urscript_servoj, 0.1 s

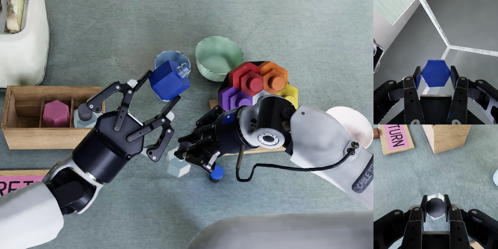R joints -36 -9 53 -78 55 -23 52, 404 37 85, 22 57 -79, 93 -36 0, 28. L joints -30 38 -72 -89 116 -29 -51, 398 97 286, 54 -67 51, 47 75 47, 54. Camera -24 178 845, 53 -17 -83, -11 -99 13
servoj([-0.6359, -0.1622, 0.9206, -1.3529, 0.9599, -0.3983, 0.9078]) # right
rq_move(174) # right
servoj([-0.5169, 0.6630, -1.2517, -1.5556, 2.0159, -0.5094, -0.8835]) # left
rq_move(100) # left

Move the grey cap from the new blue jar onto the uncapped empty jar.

servoj([-0.6475, -0.1511, 0.9242, -1.3422, 0.9557, -0.3955, 0.9274]) # right
rq_move(255) # right
rq_move(219) # left
